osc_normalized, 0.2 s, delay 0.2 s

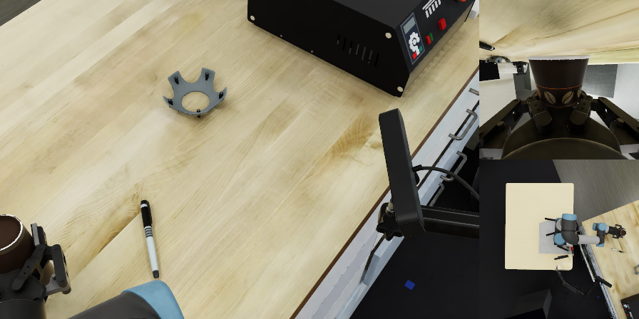R 614 64 117, 98 -21 -7, 21 98 0, 67. Camera 145 0 773, 52 -31 -79, -51 -86 1

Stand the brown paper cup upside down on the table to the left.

[-0.001, 0.000, -0.050, 0.000, 0.000, 0.000, -0.58]
